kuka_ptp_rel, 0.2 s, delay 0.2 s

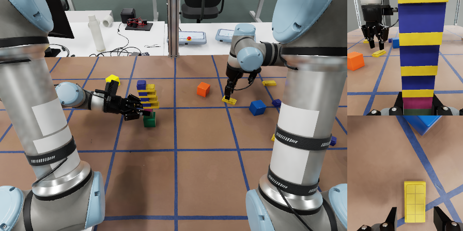R joints 88 -63 102 -131 -91 117, 603 -262 38, 0 0 -100, -88 48 0, 49. L joints -73 -115 -126 -74 22 139, 459 110 80, 1 -96 -26, -100 -1 -1, 32. Camera -138 6 668, 69 0 -72, -1 -100 -1

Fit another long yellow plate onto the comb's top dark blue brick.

R: PTP_REL {A1 -0.02, A2 -0.11, A3 0.04, A4 0.04, A5 0.00, A6 0.35}
R: GRIP(9.6)
L: GRIP(0.2)
